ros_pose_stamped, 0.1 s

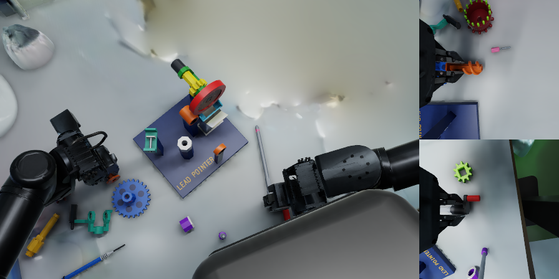R 166 -132 26, 0 19 -98, 22 96 19, 23. L 384 234 35, -1 1 -100, 24 -97 -1, 19. Camera 164 42 907, 23 -9 -97, -36 -93 0
right_pose: {position: {x: 0.1662, y: -0.1323, z: 0.0262}, orientation: {x: -0.108, y: -0.989, z: -0.097, w: 0.011}}
right_gripper: {position: 0.0232}
left_pose: {position: {x: 0.3841, y: 0.2339, z: 0.0352}, orientation: {x: -0.993, y: -0.119, z: 0.007, w: 0.004}}
left_gripper: {position: 0.0189}

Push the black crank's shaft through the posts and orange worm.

right_pose: {position: {x: 0.1619, y: -0.1322, z: 0.0541}, orientation: {x: -0.088, y: -0.989, z: -0.118, w: 0.014}}
right_gripper: {position: 0.0000}
left_pose: {position: {x: 0.3744, y: 0.2242, z: 0.0663}, orientation: {x: -0.993, y: -0.120, z: 0.000, w: -0.014}}
left_gripper: {position: 0.0000}
